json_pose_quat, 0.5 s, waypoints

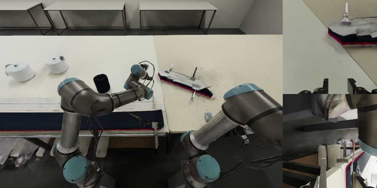R 226 -518 100, 1 88 -48, 4 48 88, 64. L 720 -58 191, 56 -32 -77, -49 -87 0, 36. Camera -123 8 940, 66 -1 -75, -1 -100 0
{"right": {"position": [0.226, -0.518, 0.100], "rotation": [0.004, -0.018, -0.860, -0.510], "gripper": 0.064}, "left": {"position": [0.720, -0.058, 0.191], "rotation": [0.087, 0.909, -0.240, 0.328], "gripper": 0.036}}

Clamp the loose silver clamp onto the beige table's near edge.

{"right": {"position": [0.092, -0.531, 0.034], "rotation": [0.000, -0.003, -0.705, -0.709], "gripper": 0.024}}
